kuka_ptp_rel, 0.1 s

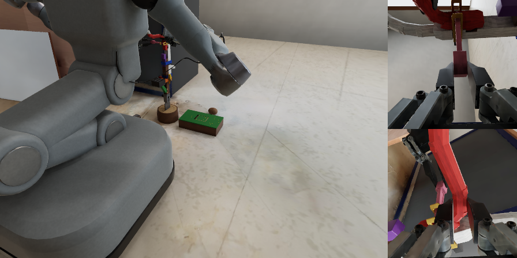R joints -59 44 8 118 -17 24 -29, 411 12 494, 37 92 -13, 40 -3 92, 16. L joints -7 -15 88 -115 30 0 -39, 430 93 456, 61 -79 -1, -3 -1 -100, 15. Camera -670 -640 755, 76 33 -56, 40 -92 0

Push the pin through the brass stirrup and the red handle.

R: GRIP(0.0)
L: PTP_REL {A1 0.08, A2 -0.35, A3 -0.01, A4 -0.26, A5 -0.11, A6 0.55, A7 0.19}
L: GRIP(0.0)
